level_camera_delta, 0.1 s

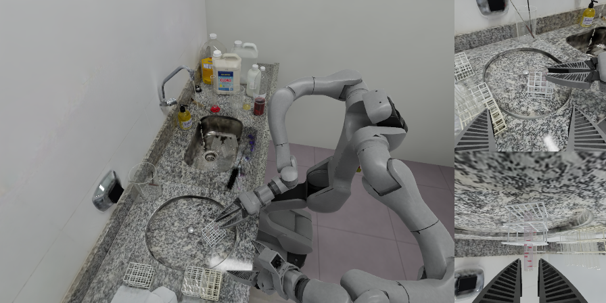R -27 900 404, -85 29 -45, 47 -1 -88, 25. L 51 834 252, -58 64 51, 66 0 75, 118. Camera 1153, 0 75 66, 100 0 0

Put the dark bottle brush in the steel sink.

R507464505500500501501 L500500500500500500502
